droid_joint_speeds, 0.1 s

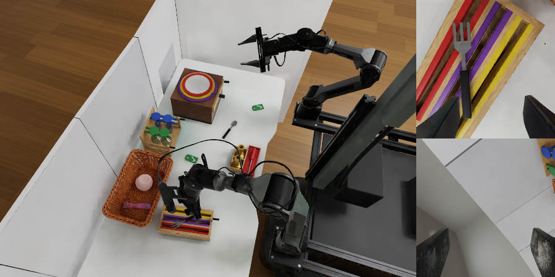R joints -15 55 -44 78 37 41, 322 -249 380, 91 38 -17, -35 47 -81, 67. L joints -8 103 -70 12 53 -53, 371 294 128, 15 11 -98, 65 -76 1, 55. Camera 206 568 1107, 15 -50 -85, -96 -29 0

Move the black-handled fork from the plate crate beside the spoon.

[0.00, 0.00, 0.00, 0.00, 0.00, 0.00, 0.33, 0.09, -0.03, 0.07, -0.05, 0.00, 0.05, 0.44]
